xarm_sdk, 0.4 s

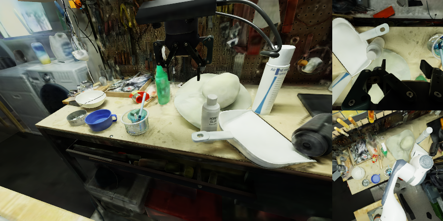R 428 -506 220, 3 -3 -100, 2 100 -3, 76. Camera 63 -571 365, 79 27 -55, 27 -96 -8
arm.set_servo_cartesian([428.1, -505.7, 220.5, -178.3, 1.5, 178.9])
arm.set_gripper_position(733)

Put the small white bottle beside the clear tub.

arm.set_servo_cartesian([429.8, -575.3, 198.0, -179.9, 0.0, 179.6])
arm.set_gripper_position(812)
